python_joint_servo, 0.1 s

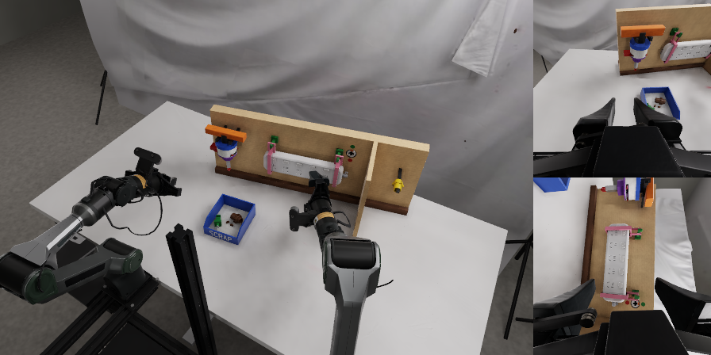R joints 11 113 -53 -16 -47 -82, 440 -15 175, 76 63 -14, 10 10 99, 99. L joints 8 37 -24 1 28 0, 225 332 212, 81 11 -58, 13 -99 -1, 31. Camera -314 -331 1018, 60 38 -70, 53 -85 0
right.servo_j([0.197, 1.964, -0.933, -0.279, -0.812, -1.428])
right.gripper.move(0.099)
left.servo_j([0.148, 0.653, -0.423, 0.020, 0.487, -0.008])
left.gripper.move(0.031)

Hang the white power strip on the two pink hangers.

right.servo_j([0.193, 1.922, -0.891, -0.291, -0.783, -1.415])
right.gripper.move(0.100)
left.gripper.move(0.032)
